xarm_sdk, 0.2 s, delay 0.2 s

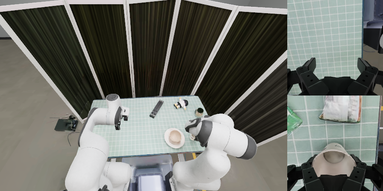R 353 -430 67, 0 0 -100, -100 -4 0, 64. L 333 247 314, 0 1 -100, -100 0 0, 85. Camera -99 55 1153, 66 1 -75, 3 -100 1
right.set_servo_cartesian([352.6, -429.9, 66.8, 179.9, -0.1, -87.8])
right.set_gripper_position(641)
left.set_servo_cartesian([333.0, 247.0, 313.9, -179.8, 0.7, -89.9])
left.set_gripper_position(850)

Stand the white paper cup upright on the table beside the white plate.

right.set_servo_cartesian([354.3, -430.1, 53.4, 180.0, 0.0, -87.7])
